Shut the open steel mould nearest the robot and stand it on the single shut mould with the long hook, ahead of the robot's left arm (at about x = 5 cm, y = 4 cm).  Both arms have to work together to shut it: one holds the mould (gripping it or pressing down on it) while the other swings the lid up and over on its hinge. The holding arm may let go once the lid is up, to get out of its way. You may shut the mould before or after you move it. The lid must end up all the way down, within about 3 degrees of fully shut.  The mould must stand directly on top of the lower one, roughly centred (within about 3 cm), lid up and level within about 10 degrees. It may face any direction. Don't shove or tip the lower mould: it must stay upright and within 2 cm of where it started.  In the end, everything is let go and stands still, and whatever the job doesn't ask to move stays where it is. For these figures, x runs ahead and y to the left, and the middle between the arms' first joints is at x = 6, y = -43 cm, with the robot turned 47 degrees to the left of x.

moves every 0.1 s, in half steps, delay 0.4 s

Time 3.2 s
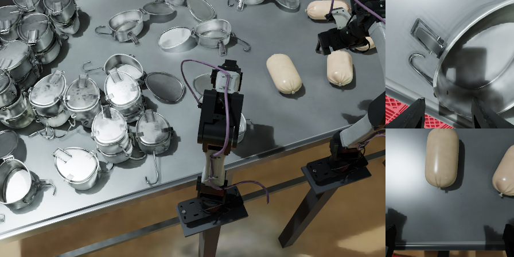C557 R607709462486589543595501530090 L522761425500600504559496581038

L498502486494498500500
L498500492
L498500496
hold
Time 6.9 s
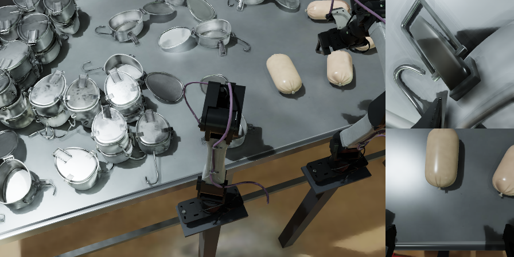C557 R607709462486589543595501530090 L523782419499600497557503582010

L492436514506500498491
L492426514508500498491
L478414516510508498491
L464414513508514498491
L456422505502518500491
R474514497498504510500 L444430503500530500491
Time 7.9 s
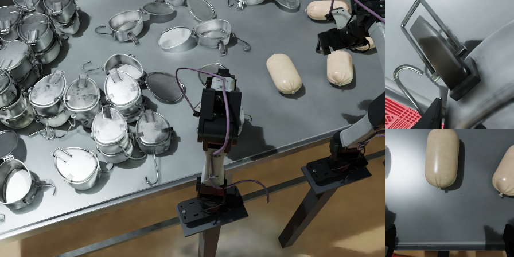C557 R606709462486589543596501530090 L516766420500600497563503578010

R422528494501516536500 L432466511504542498491
R418530494499516538500 L420470514504542500491
R416528496499518540500 L418476516504544500491
R414524498501518540500 L418482514502546498491
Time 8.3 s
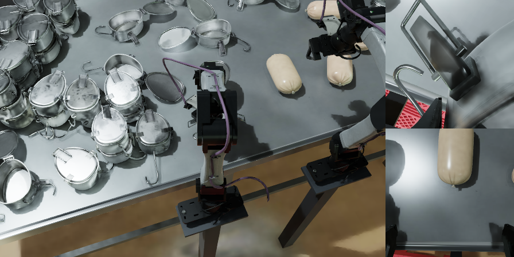C557 R597717459479590539596511527085 L507760420498600494576505565010

R412524500501520542495 L418492514498546498491
R410522500501520542495 L418498514496546496491
R414520502501520542500 L422500512496546496491
R412520504501520542500 L424498514498546496491
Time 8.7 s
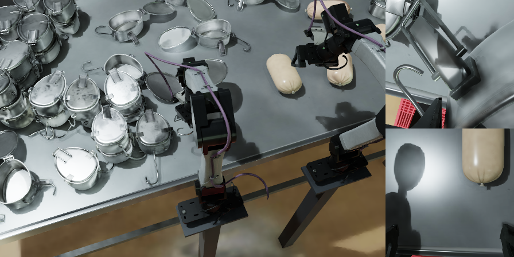C557 R585724456468587537594526521085 L493756422495600496585506552010

R412518504501520542500 L428498513498546496491
R412516504501520542500 L430498515498546494491
R412516506503520544494 L432500513498546494491
R410516506503520544494 L432502511496546492491
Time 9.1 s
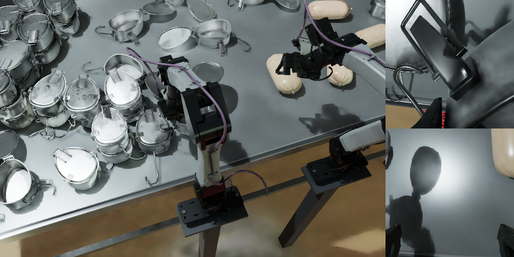C557 R572732454458583536591540513081 L478756423493600493593509535010

R412516508503520544500 L434502509496544492491
R410516508501520544500 L434508511496544492491
R412520512501522544500 L436510509496542492491
R416520512501522542500 L440514507494542490491
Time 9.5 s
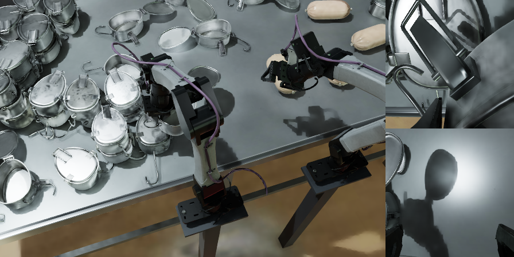C557 R560739451447577536584554506075 L465755425490599493598511515010

R416518510501522542494 L456524511494542490491
R414516510503524544494 L470532513496542490491
R416514510503524544500 L484540512496542490491
R418512508503524546500 L494542510496534490491
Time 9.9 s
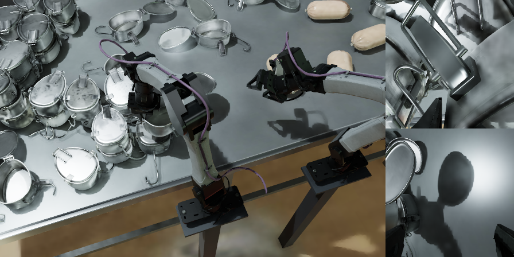C557 R547747448438569537574567499075 L452755427488599493599512496010

R424506512503522546500 L498540508498524490491
R430498511505520544500 L502536504498516490491
R440490513505518540500 L506532500500510490491
R450484511507518536495 L510532494498506490491
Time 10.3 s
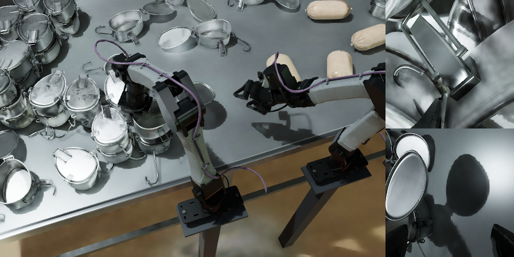C557 R535756445432562539564576491069 L447760429487599492597511477010

R460484511507516530495 L514532490498504488491
R470488509505512526500 L518534486496502486491
R478492508504512520500 L520536482494500486491
R482492506502510518500 L520536482494500486491
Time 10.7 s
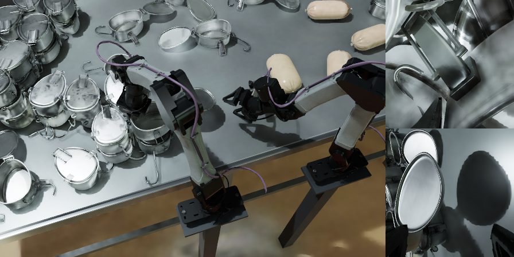C557 R526760445427553543552584486067 L445762432484599494594513470010

R484494504502508516500 L522534482494498486491
R484498502502508514500 L522532482494498486491
R484500502502508512500 L520532482496498486491
R488498502502506510500 L522530482496498486491
